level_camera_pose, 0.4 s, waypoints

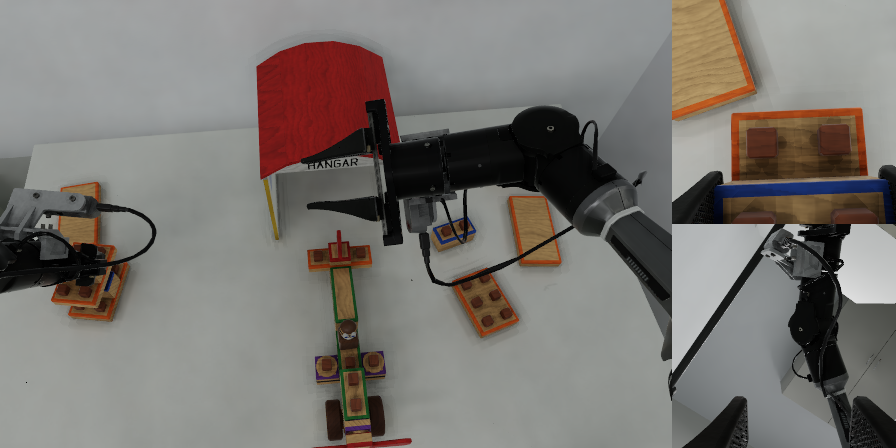R -17 447 313, -98 21 -2, 14 56 -82, 44. L -369 671 335, 4 87 49, 100 1 -9, 63. Camera 772, 0 86 51, 100 0 0
R496612328402521498514556418044 L408668334504587549600501491063

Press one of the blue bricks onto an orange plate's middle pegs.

R496612328402522498514556419045 L408670333504587549600500491023
